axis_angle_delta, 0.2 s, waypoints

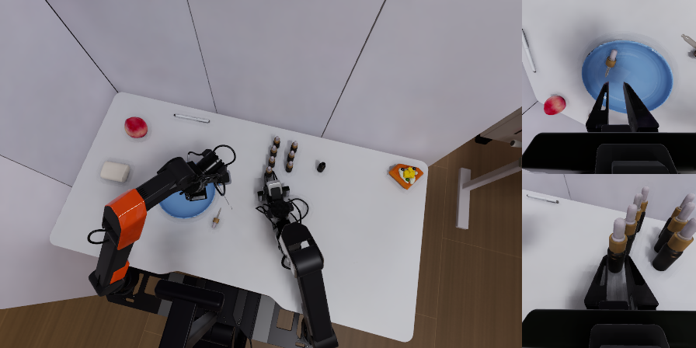R 449 -73 27, 89 40 -20, 41 -91 1, 22. L 349 137 96, 25 16 -96, -88 -37 -29, 20. Camera 131 -117 1021, 30 7 -95, 23 -97 0

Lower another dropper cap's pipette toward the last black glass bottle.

right position: 0.0 0.0 0.0; gripper: 0.0
left position: 1.0 -1.4 -2.6; rotation: 0.59 -0.15 -0.79 14.2; gripper: 2.0
